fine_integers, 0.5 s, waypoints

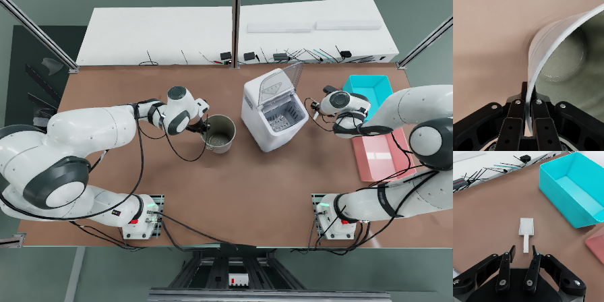R 535 -497 110, 39 -26 -88, -55 -84 0, 44. L 382 188 162, 0 -12 -99, -1 -99 12, 5. Camera -31 43 1066, 32 1 -95, 0 -100 -1
53485,-49747,11020,28002,-8307,6923,4414,38233,18759,16195,30218,-197,1,503

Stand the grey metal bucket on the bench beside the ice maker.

53485,-49747,11020,28002,-8312,6943,4381,38120,18797,16239,30219,-198,2,4429
